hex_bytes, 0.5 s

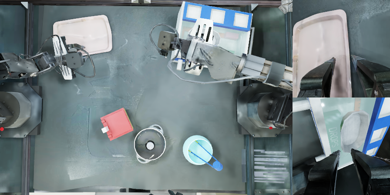R 199 671 200, 33 89 32, 17 -39 91, 17. L -219 839 220, 58 71 40, 16 38 -91, 27. Camera 861, 3 100 6, 100 -3 0

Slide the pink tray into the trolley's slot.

8018097F9800800800B027FD7FA7FE8038037FE889
